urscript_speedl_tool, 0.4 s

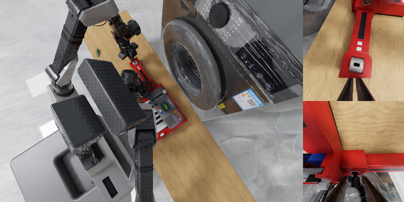R -2 765 276, 63 64 43, -56 0 83, 24. L -115 793 443, 19 97 -18, -72 2 -69, 0. Camera 1167, 0 97 23, 100 0 0

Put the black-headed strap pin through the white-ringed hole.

speedl(in_tool([0.001, 0.000, -0.025, 0.00, 0.00, 0.00]), a=5) # right
rq_move(191) # right
speedl(in_tool([0.000, 0.000, 0.000, 0.00, 0.00, 0.00]), a=5) # left
rq_move(255) # left
